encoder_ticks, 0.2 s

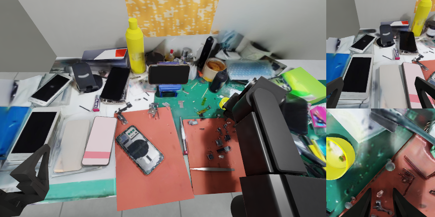R joints -43 -2 -11 -49 10 -41 85, 554 -272 17, 7 -8 -99, -75 -66 0, 29. L joints -2 -6 3 113 5 1 -42, 441 242 148, 94 2 -35, 2 -100 0, 99. Camera 364 -4 422, 52 -9 -85, -6 -100 7
1563,2023,1917,1495,2164,1577,3011,29,2024,1985,2079,3339,2110,2055,1574,99

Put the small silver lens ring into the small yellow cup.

1561,2022,1914,1508,2156,1580,2996,29,2024,1985,2079,3339,2110,2055,1574,99
